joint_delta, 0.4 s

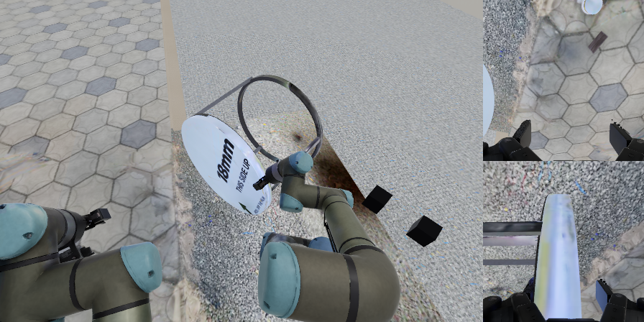R joints 46 -116 150 -143 -64 -52, 394 -281 441, 50 13 -86, -23 97 2, 68. L joints 73 -127 113 -103 -81 -14, 372 318 727, 48 2 -88, 0 100 2, 88. Camera -69 118 1321, 53 -34 -77, -54 -84 0

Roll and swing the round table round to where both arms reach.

R510492508490494522499
